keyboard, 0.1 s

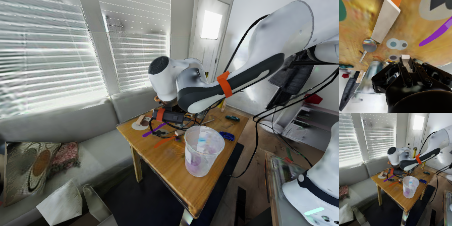R 47 335 504, 23 84 49, -94 6 34, 25. Camera 371, 1 54 84, 100 -1 0

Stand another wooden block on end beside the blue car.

> d3 r5 s5 k3 q2 l1 x25
